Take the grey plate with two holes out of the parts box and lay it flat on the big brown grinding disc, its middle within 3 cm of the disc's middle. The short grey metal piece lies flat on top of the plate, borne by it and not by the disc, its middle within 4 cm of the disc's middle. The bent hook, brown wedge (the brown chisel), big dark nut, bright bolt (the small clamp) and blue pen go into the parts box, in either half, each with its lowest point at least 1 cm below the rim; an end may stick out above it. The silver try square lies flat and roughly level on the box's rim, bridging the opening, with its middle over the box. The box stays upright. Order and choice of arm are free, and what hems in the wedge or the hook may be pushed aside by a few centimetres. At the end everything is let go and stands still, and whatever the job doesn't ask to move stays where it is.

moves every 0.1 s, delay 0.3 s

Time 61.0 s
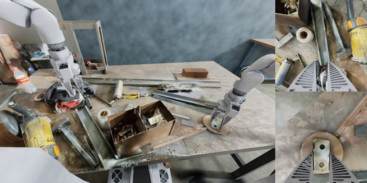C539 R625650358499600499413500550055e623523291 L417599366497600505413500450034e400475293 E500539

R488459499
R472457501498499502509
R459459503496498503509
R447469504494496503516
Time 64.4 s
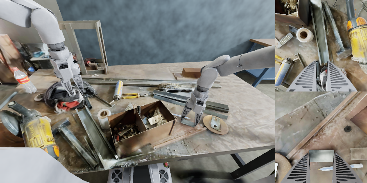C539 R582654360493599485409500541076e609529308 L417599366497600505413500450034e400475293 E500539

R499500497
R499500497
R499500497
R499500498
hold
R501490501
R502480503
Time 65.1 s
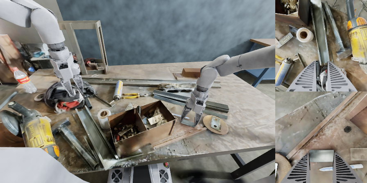C539 R582653359493598484409500540076e608529308 L417599366497600505413500450034e400475293 E500539

R510464505501503501490
R517453504501506501490
R535452502501514500490
R548456500501521500490
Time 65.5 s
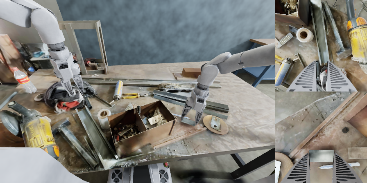C539 R582648359493598484409500541076e610526307 L417599366497600505413500450034e400475293 E500539

R562472498501526500490e527496467
R566486497501526500490e521505470
R565509495501526500490
R559526495500525500490
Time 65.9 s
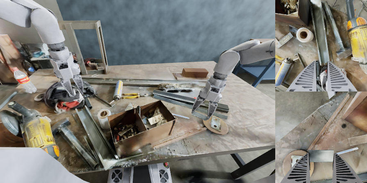C539 R596632358489598485420500559076e618519299 L417599366497600505413500450034e400475293 E500539

R543537494500519500490
R529541494499512500490
R512531497499505500490
R504523497
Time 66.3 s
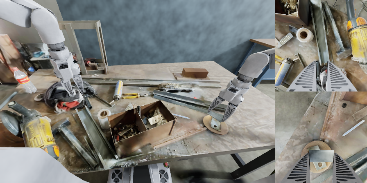C539 R619636358485598491444499583076e623524291 L417599366497600505413500450034e400475293 E500539

R498515500
R499512501
R499506501
R498502501
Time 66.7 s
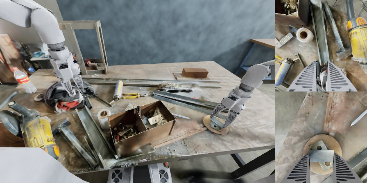C539 R625647356485598491451500587076e621531293 L417599366497600505413500450034e400475293 E500539

R498500502
R498500502
R498500502
R498500501
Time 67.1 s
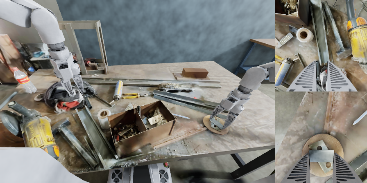C539 R625649356485598491450501587076e620533294 L417599366497600505413500450034e400475293 E500539

R498500501
R499500502
hold
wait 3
R499500501501500500517
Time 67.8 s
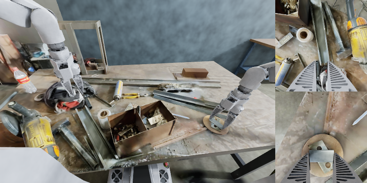C539 R625649356485598491450500587076e620533294 L417599366497600505413500450034e400475293 E500539

R499499501501500500517
R502490500500500500513
R505482499
R497468500500502499500
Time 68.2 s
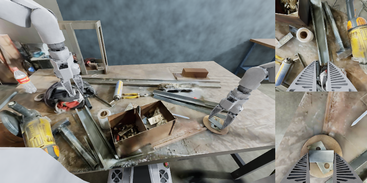C539 R624649357484598492450499587084e621532293 L417599366497600505413500450034e400475293 E500539

R490457503500505500500
R477452511501514500485
R465454515501522500485
R453464518501526500478
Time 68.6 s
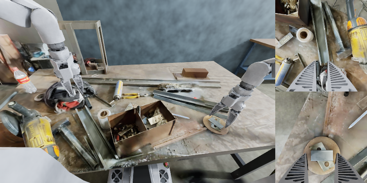C539 R623641356484598491452500587090e623527290 L417599366497600505413500450034e400475293 E500539

R449473520501526500488
R447486518500526500480
R446493519500526499487
R446505518500525499479
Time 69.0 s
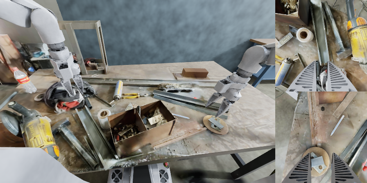C539 R607626362482598496479500598063e627518285 L417599366497600505413500450034e400475293 E500539

R448516516500525499487
R459531509499520499487
R468540505498513498495
R482537500498506499500e487523517
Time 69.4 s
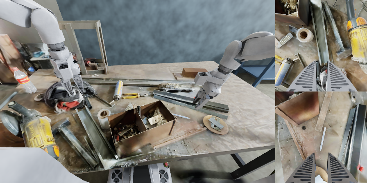C539 R585625371481598505516499599035e624515290 L417599366497600505413500450034e400475293 E500539

R492529498e493521509
R501519496
R503508498
R502501502
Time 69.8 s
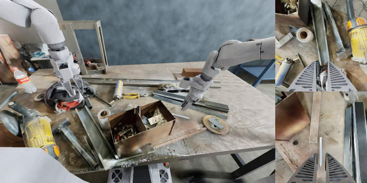C539 R572636374482598507532499595026e618520299 L417599366497600505413500450034e400475293 E500539

R502500502
R503499502
R503499502
R502499502
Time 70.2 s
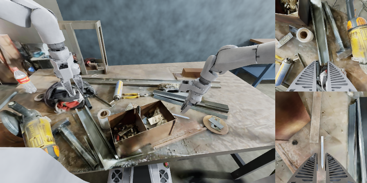C539 R572640373482598506532500595026e618522299 L417599366497600505413500450034e400475293 E500539

R502499502
R502499502
R502499502
R502499502
R502500501
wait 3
R501507501
R501515501
R498523501
R496526500
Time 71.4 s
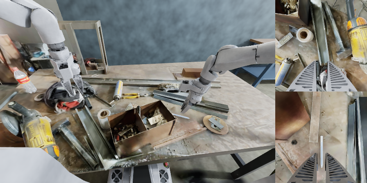C539 R573640373483598506532500595026e618523299 L417599366497600505413500450034e400475293 E500539

R495522499
R494517499
R494513499
R494512499
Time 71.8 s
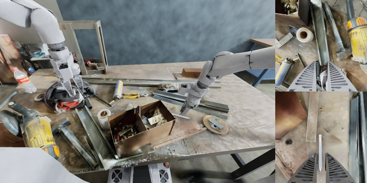C539 R573648374484598507532499595026e616526301 L417599366497600505413500450034e400475293 E500539

R495508499
R496505499
R496502499500501501480
R496501499500501501480
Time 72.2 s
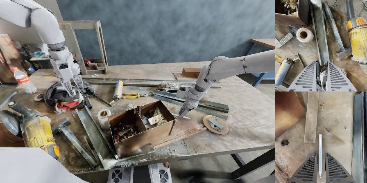C539 R573653374484598506532499595026e615529302 L417599366497600505413500450034e400475293 E500539

R497500498499500501493
R498501497
R498501498
R497501498
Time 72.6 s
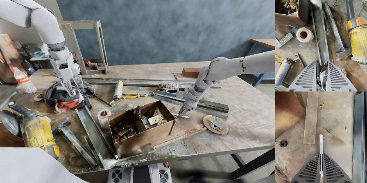C539 R572653375484598507532499595005e615529302 L417599366497600505413500450034e400475293 E500539

R497501497
R497501497
R497501497
R497501497
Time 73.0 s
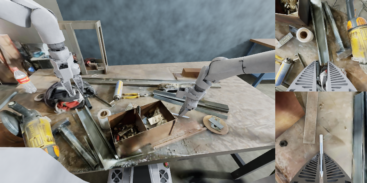C539 R572653375484598507533499595007e615529302 L417599366497600505413500450034e400475293 E500539

R497501497
R497501497
R497501497
R497501498
R498500498
R499500498
R499501498
R499501498
hold
R501491498500500500494
R503481497500500500494
R507463498500501499494
R508450499
R500439498
R493435496e510479489
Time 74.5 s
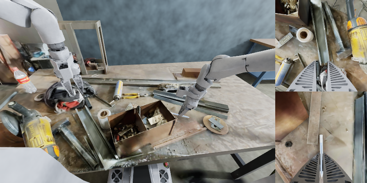C539 R571649373482598505532501595007e616526301 L417599366497600505413500450034e400475293 E500539

R482436493e506482493
R477442490501499499494
R467448485
R460451484501498500494
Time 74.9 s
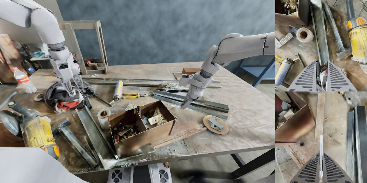C539 R568626370483598505532501595007e619517298 L417599366497600505413500450034e400475293 E500539

R454463481
R450472479502498499494
R449490474501498498494
R448504471
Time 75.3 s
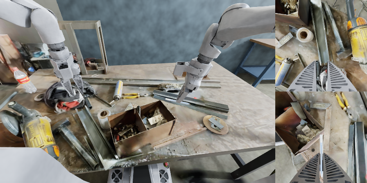C539 R553606362482598505530501595007e617511300 L417599366497600505413500450034e400475293 E500539

R455521473499498498494
R463532477499497498494
R477545486e485514512
R487554494e491516506
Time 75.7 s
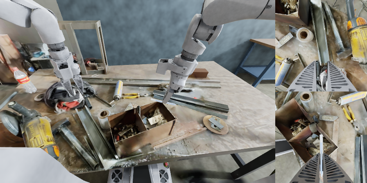C539 R531602353482598506529499596007e609510309 L417599366497600505413500450034e400475293 E500539

R494549501
R497543502
R501533503
R501523503
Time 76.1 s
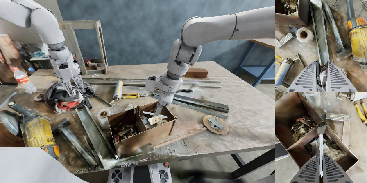C539 R522620347483598504527500596007e603517314 L417599366497600505413500450034e400475293 E500539

R502512505e499497501
R502505505e500493501
R500497507
R501498505
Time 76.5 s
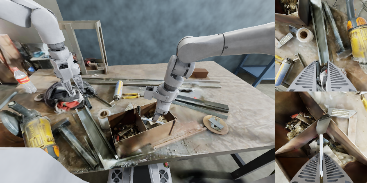C539 R522632346483598504527501596007e602523314 L417599366497600505413500450034e400475293 E500539

R501499504
R501499504
R501499504
R502499504
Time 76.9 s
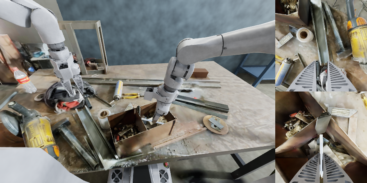C539 R522632347483598504527501596007e602521314 L417599366497600505413500450034e400475293 E500539

R502499504
R501499504
R501499503
R502499503
R502499504
R502499504
R502499504501500500515
R502498504501499500515
R502489504501499500513
R502480504
R508463505501498500500e507470495
R513450505501495501500e513462490
R528446512503488503506
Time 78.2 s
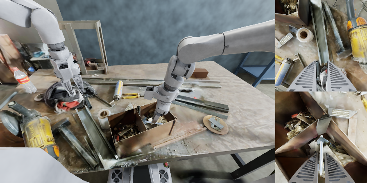C539 R522630347482598504526501597020e603519313 L417599366497600505413500450034e400475293 E500539

R539450514503483505506
R529467510501488504500
R537478511502487505500
R554488511502482506500
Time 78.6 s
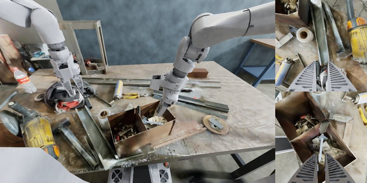C539 R528614346479598501513502599023e609509308 L417599366497600505413500450034e400475293 E500539

R556502512502481507507
R550517513502482507507e519527471
R537540508501484506507e508529488
R527558503499486505500
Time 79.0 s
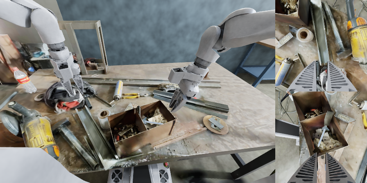C539 R546608348473596495490502599026e622508294 L417599366497600505413500450034e400475293 E500539

R513562499499491502500
R504560497500497500500
R498545496
R497532496
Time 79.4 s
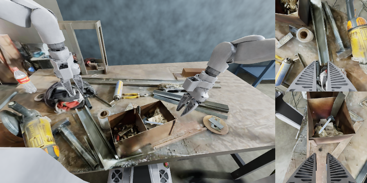C539 R558623352467594490469499595032e625518288 L417599366497600505413500450034e400475293 E500539

R499517499
R502507501e499507501
R503502503
R504502501
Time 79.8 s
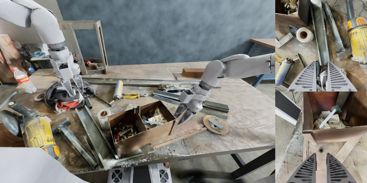C539 R557638350466594489468499595033e623523291 L417599366497600505413500450034e400475293 E500539

R504502501
R504501503
R504501503
R504501503
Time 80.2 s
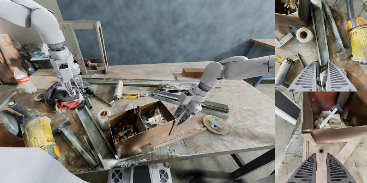C539 R557639350466593489467499594033e623525291 L417599366497600505413500450034e400475293 E500539

R504500503
R504500503
R503500503
R503500503
R503500503
R502500502
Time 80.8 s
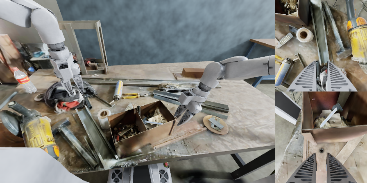C539 R557640350467594489467499594033e623525291 L417599366497600505413500450034e400475293 E500539

R502500502
R502500502
R501500502
R501500502
R501500502
R501500501
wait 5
R498507501
R495514500
R492521499
R491524498
R492521497
R493516497
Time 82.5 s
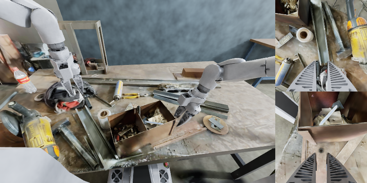C539 R556643350467594490467499595033e622526292 L417599366497600505413500450034e400475293 E500539

R495512498
R495511499
R497508500
R498505500
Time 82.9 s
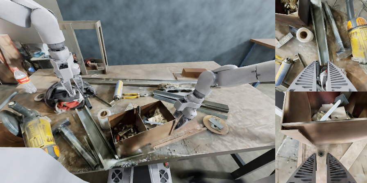C539 R554650349467594489467499594033e621528294 L417599366497600505413500450034e400475293 E500539

R498502501500500500475
R498500501500500500475
R499500501500500500489
R499500501500500500491
